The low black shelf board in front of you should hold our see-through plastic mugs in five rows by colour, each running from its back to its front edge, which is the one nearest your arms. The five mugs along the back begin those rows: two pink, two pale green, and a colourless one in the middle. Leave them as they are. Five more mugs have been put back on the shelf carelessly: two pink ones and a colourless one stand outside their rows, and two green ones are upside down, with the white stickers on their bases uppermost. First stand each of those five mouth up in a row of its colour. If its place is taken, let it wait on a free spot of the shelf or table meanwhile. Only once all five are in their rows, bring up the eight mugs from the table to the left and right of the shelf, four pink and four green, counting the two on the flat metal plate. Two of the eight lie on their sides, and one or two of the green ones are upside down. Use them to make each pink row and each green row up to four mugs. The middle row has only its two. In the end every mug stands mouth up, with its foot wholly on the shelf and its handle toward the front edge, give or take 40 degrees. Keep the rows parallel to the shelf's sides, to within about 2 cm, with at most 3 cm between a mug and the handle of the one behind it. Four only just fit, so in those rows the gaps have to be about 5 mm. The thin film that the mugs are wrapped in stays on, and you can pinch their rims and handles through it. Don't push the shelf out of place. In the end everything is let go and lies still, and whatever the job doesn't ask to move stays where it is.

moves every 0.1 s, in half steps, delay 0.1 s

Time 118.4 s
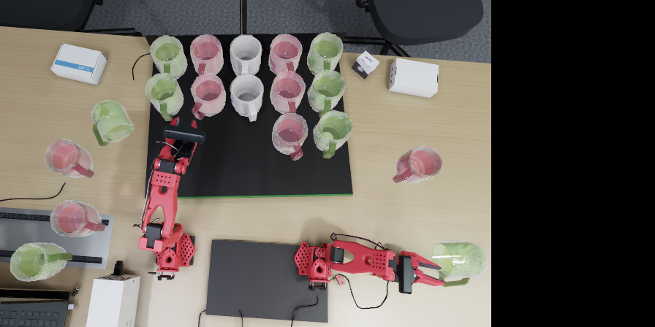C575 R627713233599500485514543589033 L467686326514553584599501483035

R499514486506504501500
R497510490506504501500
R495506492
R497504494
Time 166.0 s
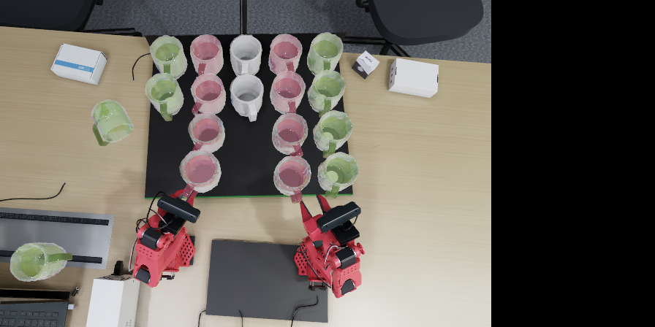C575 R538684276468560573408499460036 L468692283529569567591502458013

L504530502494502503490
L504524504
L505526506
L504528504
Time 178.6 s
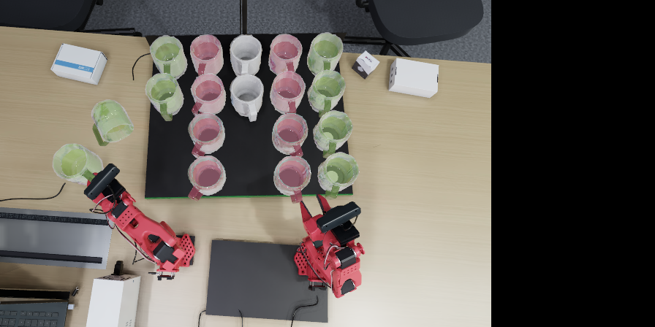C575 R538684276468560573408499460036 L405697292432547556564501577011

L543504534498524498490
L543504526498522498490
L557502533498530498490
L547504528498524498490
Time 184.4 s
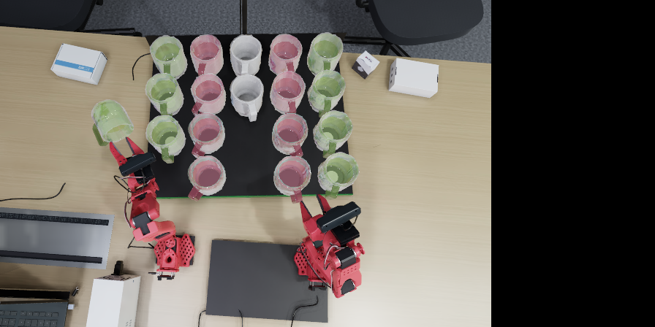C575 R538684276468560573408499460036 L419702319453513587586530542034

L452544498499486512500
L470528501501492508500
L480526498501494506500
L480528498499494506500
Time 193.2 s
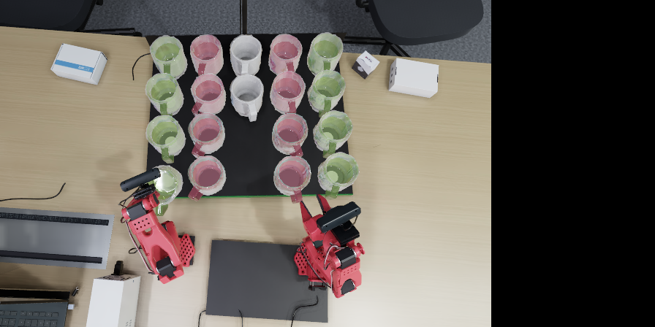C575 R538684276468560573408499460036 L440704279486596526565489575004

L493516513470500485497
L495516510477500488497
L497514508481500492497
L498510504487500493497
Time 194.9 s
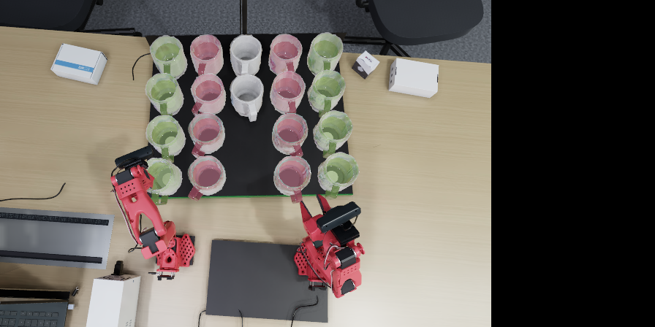C575 R538684276468560573408499460036 L438708285500600499565501576004

L502504496
L502506496
L502506496
L508506499496504498517
L510506505496508498517
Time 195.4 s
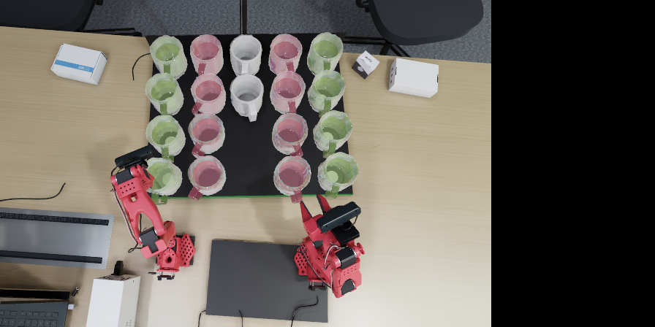C575 R538684276468560573408499460036 L438709285500600497565502576005

L507502505498506500513
L500496504
L498478504517500509500
L497460508531500515500
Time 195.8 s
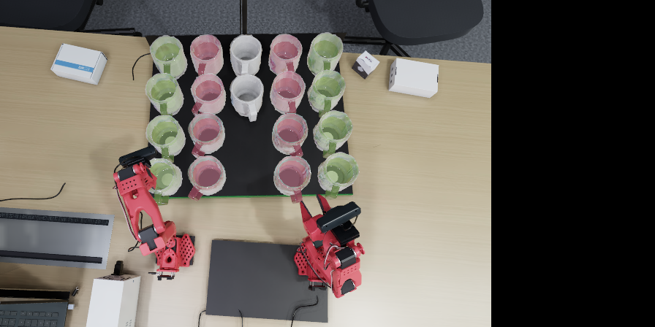C575 R538684276468560573408499460036 L439710285502600494567503574019

L497450508538500519500
L497452508538500517500
L499452506536500517500
L499452506536500517500
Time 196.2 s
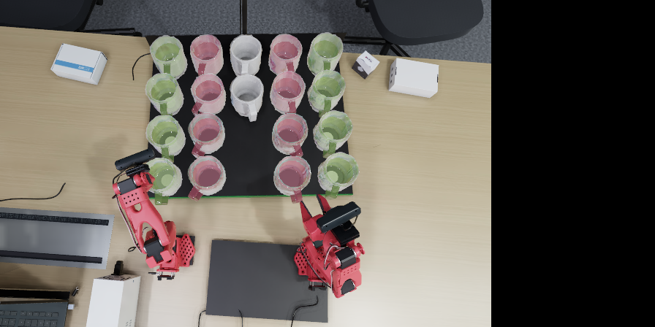C575 R538684276468560573408499460036 L438702286491598517567493574019

L499454506536502517500
L498458504538500517500
L498462504540500518507
L498466504540500517507
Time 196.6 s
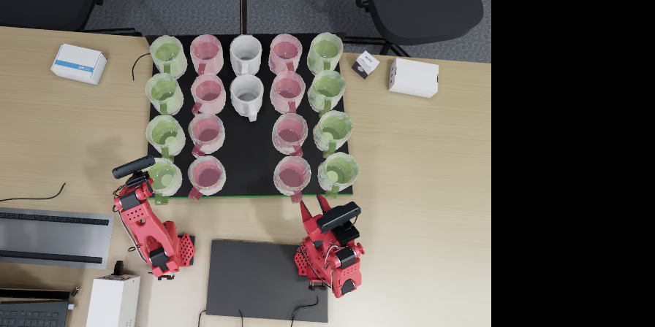C575 R538684276468560573408499460036 L438695287483592536568485571019

L498470504538500517509
L500472502538500517506
L500470502536502517508
L500470502536500517505
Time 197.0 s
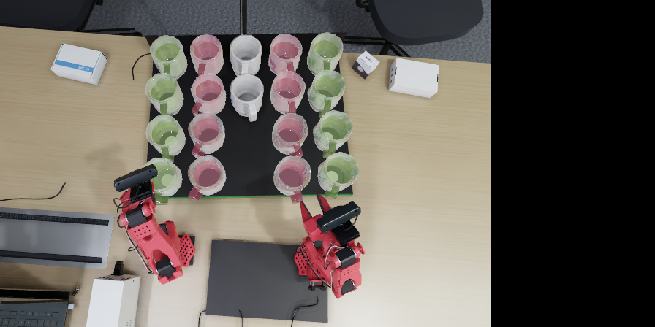C575 R538684276468560573408499460036 L437689288472575560571474566030

L500480500523500510500
L500490500510500505500
L502494500506502503500
L502494498
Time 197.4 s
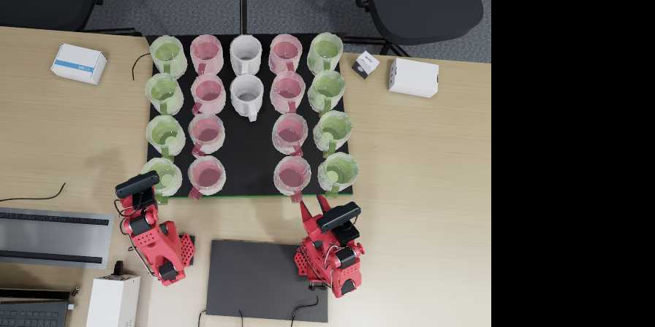C575 R538684276468560573408499460036 L437687289469567567572471563034

L502492498506500501500
L502492500
L500494500
L502496500
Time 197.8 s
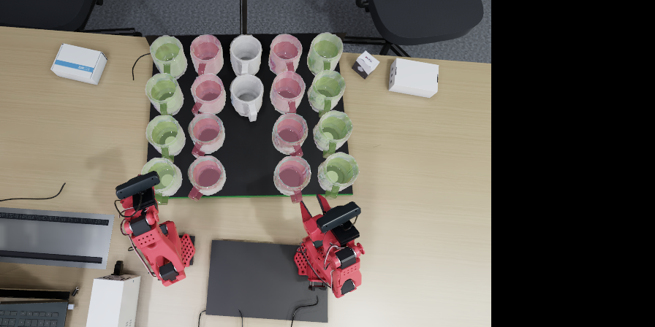C575 R538684276468560573408499460036 L437686288469566568572470562034

hold
hold
hold
hold
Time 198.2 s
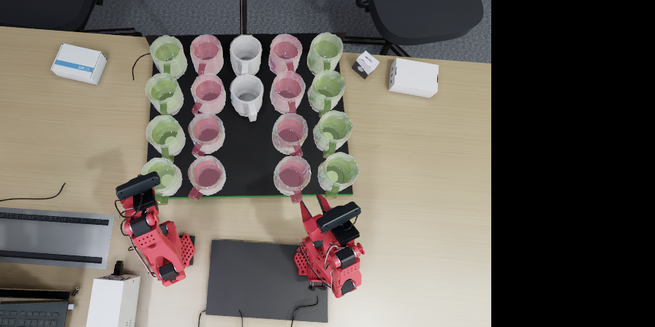C575 R538684276468560573408499460036 L437686288469566568573470562034

hold
hold
hold
hold
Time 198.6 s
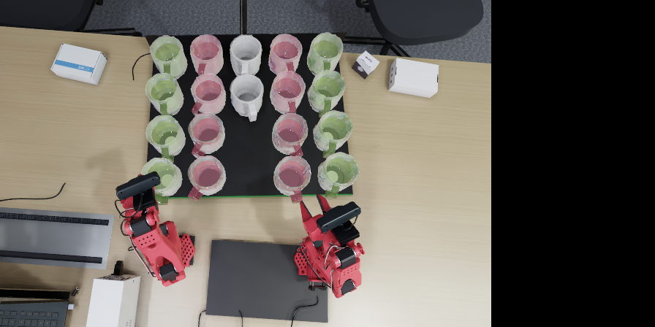C575 R538684276468560573408499460036 L437686288469566569572470562034

hold
hold
hold
hold
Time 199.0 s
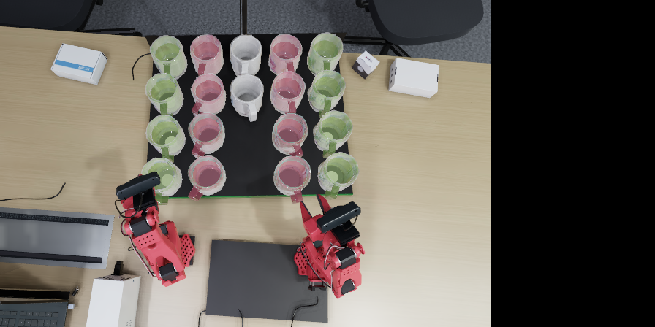C575 R538684276468560573408499460036 L437686288469566569572470562034

hold
hold
hold
hold
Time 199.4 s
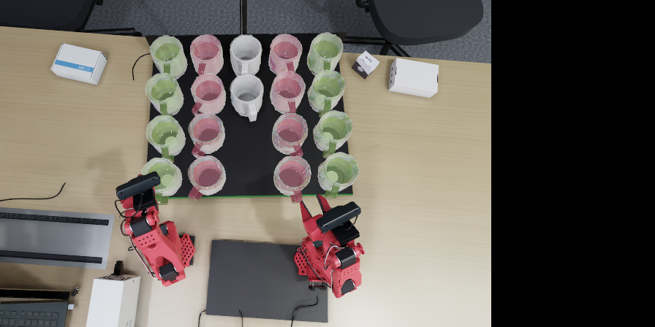C575 R538684276468560573408499460036 L437686288469566569572470562034

done
